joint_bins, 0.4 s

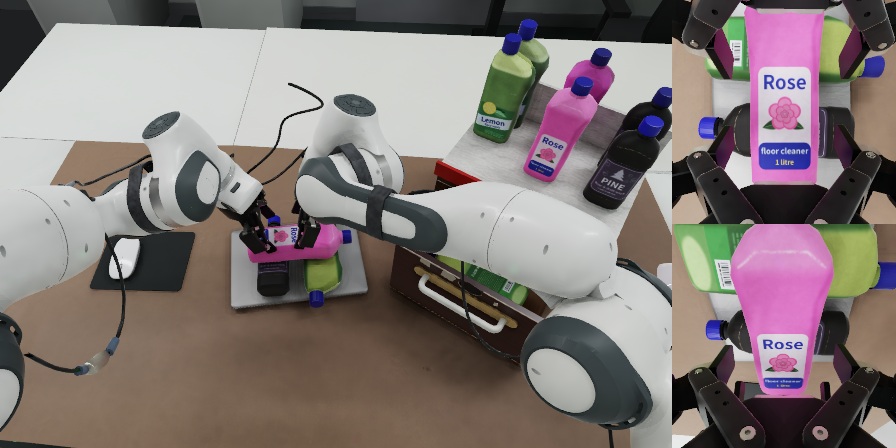R joints 19 38 27 -75 0 121 119, 562 130 138, -4 33 -94, -98 -19 -2, 88. L joints 0 3 -21 -122 -27 135 80, 554 183 131, 8 -38 -92, -98 -19 -1, 88. Camera -4 -7 924, 60 6 -80, 8 -100 -1

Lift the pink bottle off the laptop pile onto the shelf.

128 127 127 127 130 128 127 255 128 128 128 128 128 128 128 255
